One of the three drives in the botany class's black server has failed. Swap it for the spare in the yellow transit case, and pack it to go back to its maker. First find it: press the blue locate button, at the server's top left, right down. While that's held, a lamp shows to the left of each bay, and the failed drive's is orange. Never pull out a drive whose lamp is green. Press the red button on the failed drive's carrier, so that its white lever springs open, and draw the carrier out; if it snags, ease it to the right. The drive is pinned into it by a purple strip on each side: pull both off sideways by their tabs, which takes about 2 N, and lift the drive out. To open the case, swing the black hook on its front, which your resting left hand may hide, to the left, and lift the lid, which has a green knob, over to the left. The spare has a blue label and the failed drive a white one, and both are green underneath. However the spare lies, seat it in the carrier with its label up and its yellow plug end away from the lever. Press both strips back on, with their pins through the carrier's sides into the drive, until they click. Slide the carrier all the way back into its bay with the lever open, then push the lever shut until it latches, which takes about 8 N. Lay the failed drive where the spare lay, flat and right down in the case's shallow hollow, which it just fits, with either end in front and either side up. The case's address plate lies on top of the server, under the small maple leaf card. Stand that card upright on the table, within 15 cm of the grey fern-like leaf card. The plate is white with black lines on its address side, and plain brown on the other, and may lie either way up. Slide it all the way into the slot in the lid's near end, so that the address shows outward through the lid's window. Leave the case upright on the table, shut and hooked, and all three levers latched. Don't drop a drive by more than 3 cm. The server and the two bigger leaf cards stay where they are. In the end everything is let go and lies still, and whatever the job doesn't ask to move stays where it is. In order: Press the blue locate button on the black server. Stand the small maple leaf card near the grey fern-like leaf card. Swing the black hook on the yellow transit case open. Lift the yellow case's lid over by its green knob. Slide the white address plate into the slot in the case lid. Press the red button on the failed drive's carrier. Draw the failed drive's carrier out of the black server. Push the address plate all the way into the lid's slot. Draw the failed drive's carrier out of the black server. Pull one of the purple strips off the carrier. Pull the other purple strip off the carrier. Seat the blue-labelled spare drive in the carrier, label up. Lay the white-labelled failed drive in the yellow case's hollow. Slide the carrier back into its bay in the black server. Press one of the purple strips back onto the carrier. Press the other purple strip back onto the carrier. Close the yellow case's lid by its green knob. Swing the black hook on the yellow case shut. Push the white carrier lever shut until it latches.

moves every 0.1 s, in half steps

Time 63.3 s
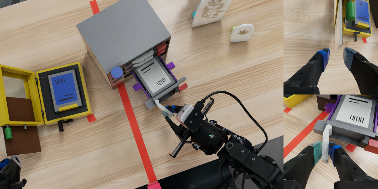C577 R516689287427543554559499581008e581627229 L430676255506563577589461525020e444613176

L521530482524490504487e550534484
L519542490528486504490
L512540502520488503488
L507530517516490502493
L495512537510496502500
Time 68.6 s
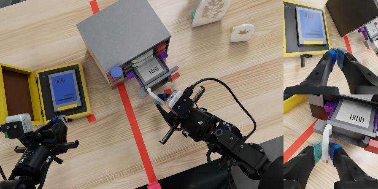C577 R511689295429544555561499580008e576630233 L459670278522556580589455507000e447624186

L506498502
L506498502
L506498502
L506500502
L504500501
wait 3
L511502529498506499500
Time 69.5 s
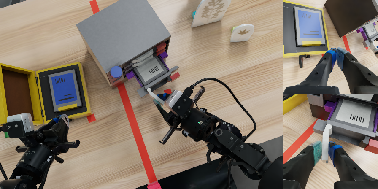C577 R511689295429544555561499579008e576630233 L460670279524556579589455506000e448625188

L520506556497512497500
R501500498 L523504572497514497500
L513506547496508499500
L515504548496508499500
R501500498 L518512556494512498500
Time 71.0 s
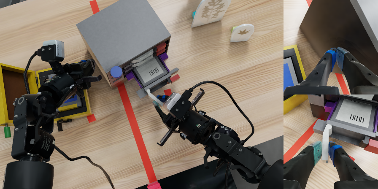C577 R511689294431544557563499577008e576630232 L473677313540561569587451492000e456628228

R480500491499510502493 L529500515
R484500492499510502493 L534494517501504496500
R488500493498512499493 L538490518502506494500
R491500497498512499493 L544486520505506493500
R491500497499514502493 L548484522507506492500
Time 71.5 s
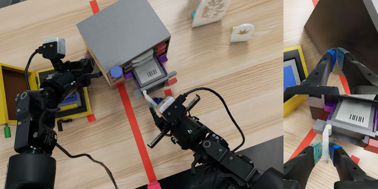C577 R508689293437545564571498571008e572632228 L472680315537564567588453496000e457627231

R489500496499514502493 L553482524508506490500
R489500494497514501493 L557480525508508490500
R493500495497508503493 L558478521508510490500
R493500495497508503493 L561478520508510490500
R493502495499512502493 L565478521508510490500
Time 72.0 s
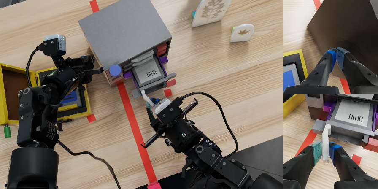C577 R507689293443545569576497564009e570633226 L472681317535565568589454498000e458626234

R491502495499510504493 L565476519509512488500
R496502494 L562476516509512488500
R498500495 L562476512509512488500
R498500495 L562476512510512489500
R498500495 L562476512510512489500
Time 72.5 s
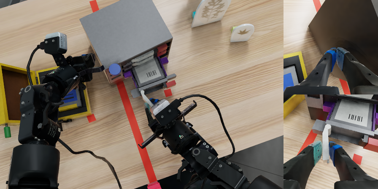C577 R507689292445544571578497562009e568633225 L472681318535565568589454498000e459625235

R498500495 L561474514510512489500
R498502495 L561472514509512488500
R498502495 L561474514509512488500
L562474512509512488500
L562476512509512488500
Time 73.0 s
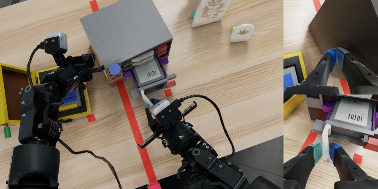C577 R507689292445544571579498561009e568633225 L472681318535565568589454498000e459625235

L562474512509512488500
L562476512509512488500
L562476512509512488500
L562476512509512488500
R500500500 L500500500500500500500
hold
L506498502
L506498500
L506498500
L506498502
L506496502
L506498500
L506498500
L508484501503504491500
L511470500504508482500
L520470503505506487500
L530474511504502495500
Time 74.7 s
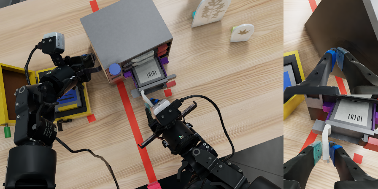C577 R507689292445544571579499561009e568633225 L473679317539563567586449497000e458625235

R500500500500498500493 L541474515505502498500
L553468519506504496500
R500500500500496500492 L558468523509506493500
L564468530510508489500
R497500501502504501493 L569468533510510489500
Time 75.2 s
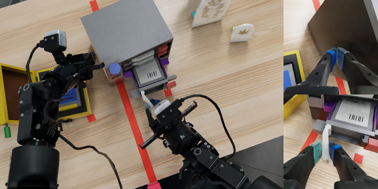C577 R507689292444544570578499562008e568633225 L473679318535567566588453501000e459625235

R498500506503512499493 L573468533512510490500
R496498505500516500493 L576468532513510488500
R499498504500516500493 L578468531511512487500
R501500504500518500493 L579468529509514488500
R501500504500518500493 L580468527509514488500
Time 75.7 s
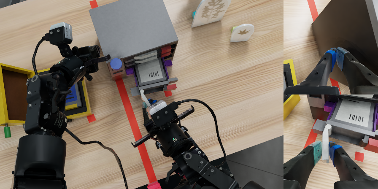C577 R506689292454544577586500552008e564634223 L476678323533566567588453502000e462623239

R501500504502518501493 L580470527511514487500
R501500504502518501493 L580470525511514487500
R503500503501512498493 L574472518509514488500
R503500503 L568472512509514488500
R505500504 L563474508509514488500
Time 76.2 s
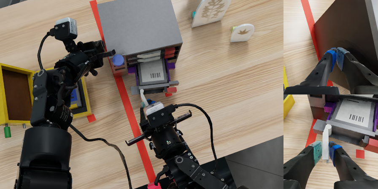C577 R506689292461544581590500544008e560634221 L478678325534565568588453502000e464622242

R505500504 L562474510509514488500
R505500504 L552476510508512490500
R504500506e509500512 L546482508505510491500
R505500504e509500512 L540484506505510493500
R506500506 L540484506505508493500
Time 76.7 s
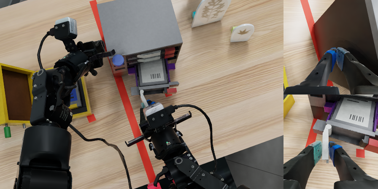C577 R506689292461544581590500544008e561634222 L478678325534565568588452501000e464621243

R504500506 L536486507505508493500
R502500505 L530486506505506493500e499492508
R502500505 L526490505504506495500
R503500503 L520494503503508499500
R503500503 L518494504501504496500
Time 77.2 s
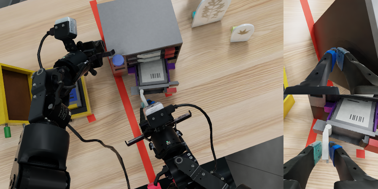C577 R506689292461544581590500544008e561634222 L478678325535565568588452501000e463620243

L519492505
L520492503
L520492503
L519492505503504497500
L519490505504506495500
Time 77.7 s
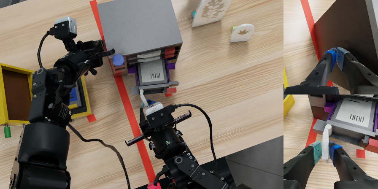C577 R506689292461544581590500544008e561634222 L478678326535565568588452501000e463620244

L520492503503504497500
L518492502
L518490504503504497500
L518490504504506495500
L518492502504506495500
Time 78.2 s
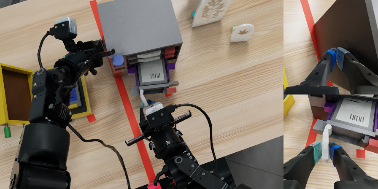C577 R506689292461544581590500544008e561634222 L478678326534565568588452501000e463621243

L518494502501504496500
L518494502
L518492502501504496500
R510500491500496500493 L507474481501504496500
R519500483500492500493 L493458461503504497500
R516500485 L494466470505504498500
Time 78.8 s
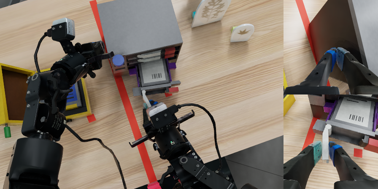C577 R508689291458544580588499547008e564634222 L479672322537562569587450498000e458624236

R514500479498496499493 L478478462501500504514
R515500476498494499493 L462480448497496508506
R515502478498494499493 L463486455498496506500
R511502476 L454498451495490513500
R509502469497496501493 L443506439493486519506
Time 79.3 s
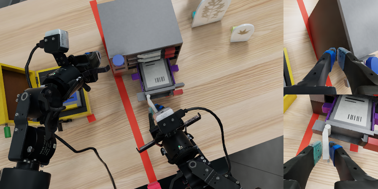C577 R511689288456544578587499550009e568632221 L476666312535563570588453498004e451627224

R510504465 L438508431494486521506
R509504465498496499492 L440506429494486523509
R505502463 L440504429494486523507
R500502464497494501492 L445504435494488521500
R495502468497492503493 L454506456496490516500
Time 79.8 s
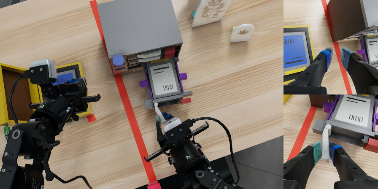C577 R515689284457544579587496549008e571630218 L469665297522568570593465505013e445626208

R489500471497492503493 L458506463497490514507
R486498469496492505493 L455506465496490516507
R486498469496492505493 L455508467495490515500
R485498471496492505493 L459506472495490513500
R482498474496492505493 L460506475497492514500
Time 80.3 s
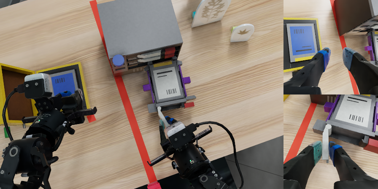C577 R517690281457545578587497550008e572629216 L465664290515569570595470509020e443625202

R484498475498492506493 L463508478498492512500
R484498475499492504493 L464508481496492511500
R481498476499492504493 L464508483496492511500
R477490481500492506493 L462506482496492511500
R476488483502492507493 L464508483496492511500
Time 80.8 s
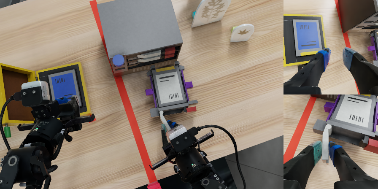C577 R518691279458547577587497549008e573629215 L464664287512570570596473510020e441623199

R476486485502492507493 L466508488497494509500
R475486487502492507493 L470508494497494509500
R474486489504492508493 L470508495497494509500
R474486489504492508493 L472508494497494508500
R474486489502492507493 L472508494497494508500
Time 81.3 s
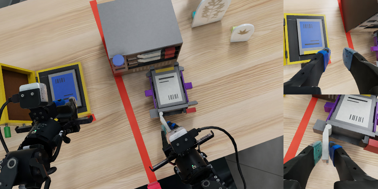C577 R518691278456546577586497551008e573628215 L462664286510571570596475512020e441623198

R480492491501492504493 L480506497498496506500
R487494495 L488504498
R494496498 L490502498
R496496499 L494502500
hold
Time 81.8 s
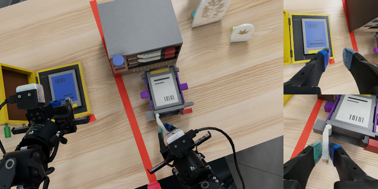C577 R516690277454546576585499553008e573628215 L460665286507571570596477513020e440622198

hold
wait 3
R498500487500486500493
R498502471500474500493
R498502476500466500493
R497504486498464499493
